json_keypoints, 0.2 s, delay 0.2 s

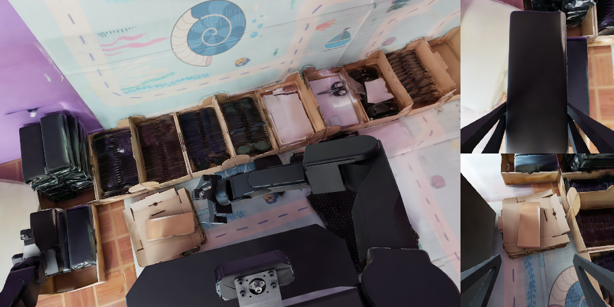R 332 62 185, 5 71 -70, 100 -6 1, 99. L 306 541 162, 50 13 -86, 3 -99 -14, 72. Camera 96 30 1182, 35 -9 -93, -24 -97 0
{"right": {"points": [325.8, -23.1, 270.0, 272.5, 65.6, 185.0, 391.2, 58.1, 186.0]}, "left": {"points": [245.6, 525.0, 264.7, 306.8, 495.6, 155.6, 304.5, 586.5, 168.5]}}

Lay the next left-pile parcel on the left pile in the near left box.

{"right": {"points": [325.6, -23.0, 269.9, 271.8, 65.7, 184.8, 391.5, 58.2, 185.7]}, "left": {"points": [249.4, 525.9, 236.2, 310.6, 516.6, 130.3, 309.4, 566.9, 137.4]}}
